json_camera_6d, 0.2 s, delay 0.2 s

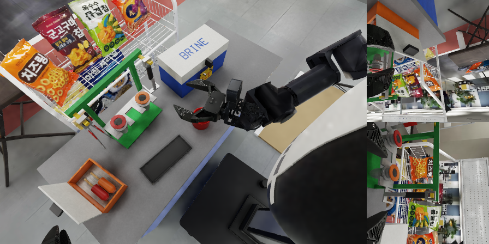R -26 -98 629, -89 -35 29, 44 -81 38, 94. L -298 265 446, -42 -61 67, -4 -73 -69, 36. Camera 704, 0 -42 -91
{"right": {"position": [-0.026, -0.098, 0.629], "rotation": [-0.104, -0.465, -0.879, 0.442, -0.814, 0.378], "gripper": 0.094}, "left": {"position": [-0.298, 0.265, 0.446], "rotation": [-0.908, 0.314, -0.278, -0.040, -0.726, -0.686], "gripper": 0.036}}

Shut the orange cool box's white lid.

{"right": {"position": [-0.026, -0.098, 0.629], "rotation": [-0.104, -0.465, -0.879, 0.442, -0.814, 0.378], "gripper": 0.094}, "left": {"position": [-0.293, 0.292, 0.479], "rotation": [-0.797, 0.584, -0.156, -0.134, -0.423, -0.896], "gripper": 0.036}}
